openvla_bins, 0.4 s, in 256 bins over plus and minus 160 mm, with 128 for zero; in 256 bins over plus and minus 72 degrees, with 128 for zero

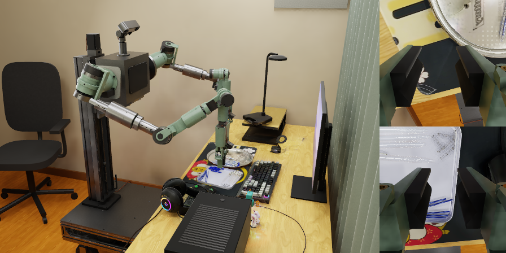R 148 173 1687, 0 94 34, -41 31 -86, 23. L 207 24 2094, 1 94 34, -59 28 -76, 30. Camera 859, 0 -94 -34

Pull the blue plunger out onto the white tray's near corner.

126 128 122 128 128 128 77 129 124 132 128 128 128 106
